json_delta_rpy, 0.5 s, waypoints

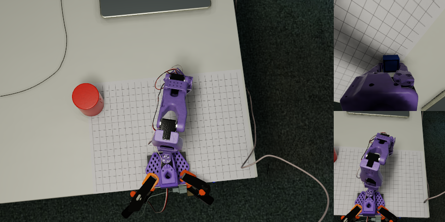R 200 -50 19, 17 -7 -98, 83 54 11, 32. Camera -105 12 1219, 19 -2 -98, -10 -99 0

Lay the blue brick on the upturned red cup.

{"arm": {"position": {"x": 3.0, "y": 8.4, "z": 29.6}, "rotation": {"roll": 0.3, "pitch": 1.7, "yaw": 2.0}, "grip": 0.00}}
